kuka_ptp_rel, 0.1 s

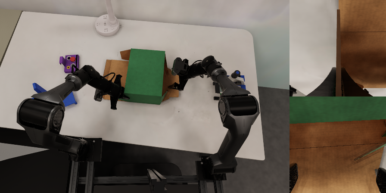R joints 3 117 -77 49 53 -105, 393 -94 55, 7 59 -81, 99 -12 1, 99. L joints -9 97 -47 -47 57 -67, 256 122 73, 0 -58 -82, 100 1 -1, 3. Camera -23 2 878, 34 4 -94, 12 -99 0

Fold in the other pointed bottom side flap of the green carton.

R: PTP_REL {A1 0.02, A2 0.21, A3 -0.18, A4 -0.45, A5 0.80, A6 -0.87}
R: GRIP(99.8)
L: GRIP(0.0)
